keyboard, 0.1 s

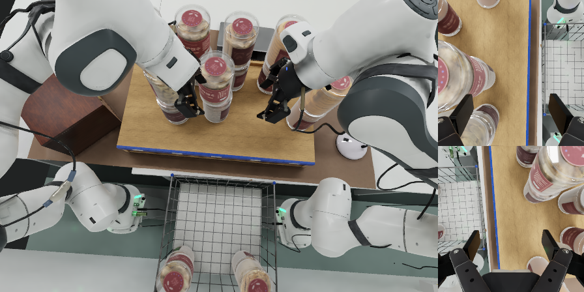R 133 512 266, -36 93 5, 15 0 99, 87. L -23 507 272, 40 92 0, -5 2 -100, 88. Camera 970, 4 96 27, 100 -4 0

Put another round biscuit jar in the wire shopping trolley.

R> a3 w14 L> a3 r1 w14
